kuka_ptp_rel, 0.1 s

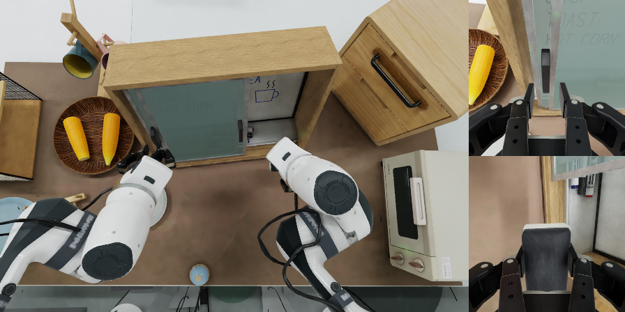R joints 3 3 20 -120 -11 139 -60, 566 -133 161, 25 4 -97, 97 6 25, 49. L joints -9 -10 -11 -134 34 158 -52, 590 221 234, 63 7 -77, 11 -99 0, 33. Camera 472 21 891, 15 -2 -99, 0 -100 2

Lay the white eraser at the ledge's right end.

R: PTP_REL {A1 0.04, A2 0.48, A3 -0.09, A4 0.11, A5 -0.52, A6 0.46, A7 0.19}
R: GRIP(9.0)
L: GRIP(32.4)
